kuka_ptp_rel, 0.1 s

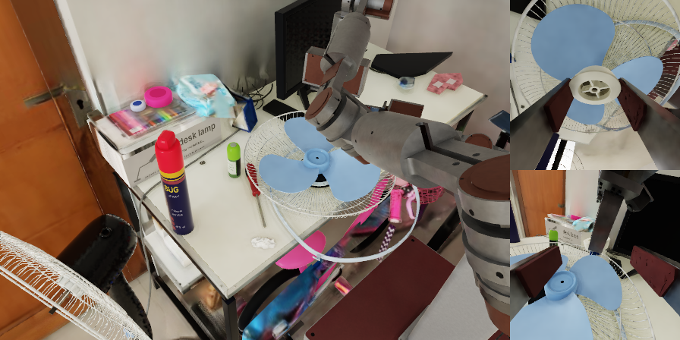R joints 85 -105 -108 -92 32 8 -61, 465 -10 165, 92 39 -7, 39 -89 23, 77. L joints -146 -114 148 -54 -36 106 3, 532 18 167, -2 6 -100, -92 -40 -1, 47. Camera 4 729 816, 53 -46 -71, -65 -76 0

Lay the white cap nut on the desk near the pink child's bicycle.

R: PTP_REL {A1 2.07, A2 -1.48, A3 0.91, A4 2.34, A5 -0.64, A6 0.04, A7 -0.17}
R: GRIP(71.6)
L: GRIP(2.1)
